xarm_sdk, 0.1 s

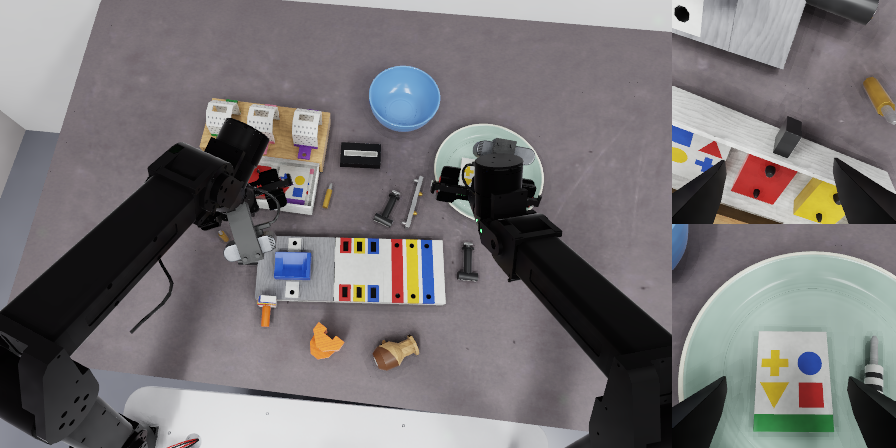R 483 -218 49, 70 -7 -71, -9 -100 1, 74. L 390 175 73, 24 -1 -97, -37 92 -10, 64. Camera 144 5 763, 31 3 -95, 9 -100 0
right.set_servo_cartesian([483.1, -217.6, 48.6, 179.5, -44.5, -4.8])
right.set_gripper_position(682)
left.set_servo_cartesian([390.0, 174.7, 72.9, -174.4, 12.6, -157.0])
left.set_gripper_position(584)

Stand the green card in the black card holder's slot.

right.set_servo_cartesian([486.3, -218.4, 44.8, 179.7, -44.6, -5.0])
left.set_servo_cartesian([390.5, 180.5, 75.5, -172.8, 13.6, -153.6])
left.set_gripper_position(577)
